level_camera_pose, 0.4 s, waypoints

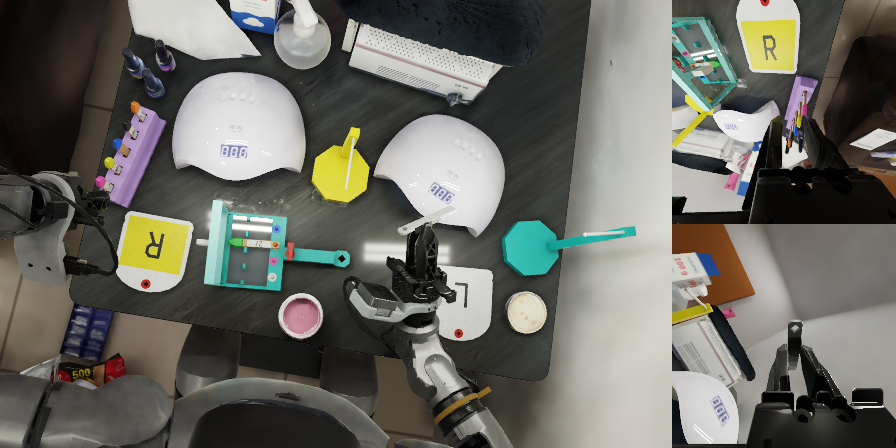R 182 673 85, -7 -56 83, 31 -80 -52, 13. L -220 722 123, 22 95 22, -97 17 19, 22. Camera 859, 11 99 13, 99 -11 0
R545668271493444583531420448013 L445680281522595522403517519022

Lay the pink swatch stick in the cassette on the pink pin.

R538670271460451577510414450008 L442683287512594532406500535022
